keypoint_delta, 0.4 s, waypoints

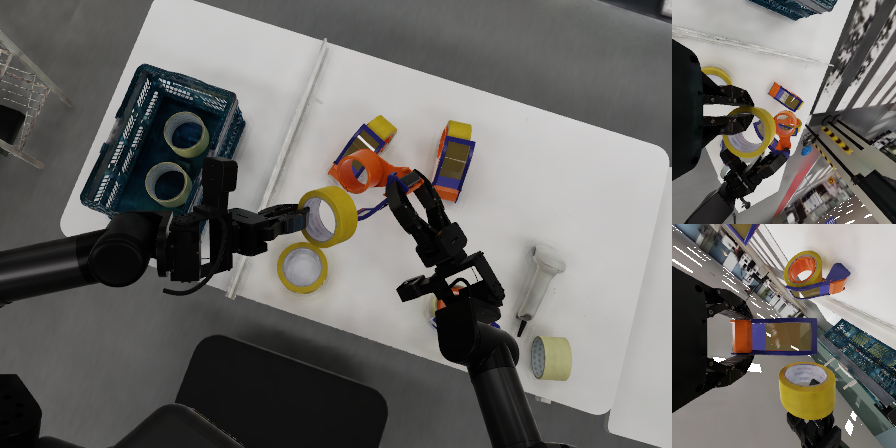R 129 1052 278, -53 -16 83, -54 -69 -48, 60. L -51 1072 222, 64 67 36, 76 -54 -36, 13. Camera 1293, 1 98 19, 100 -1 0

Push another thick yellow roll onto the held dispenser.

R498504499480469481525525520 L499504498492505505512491495
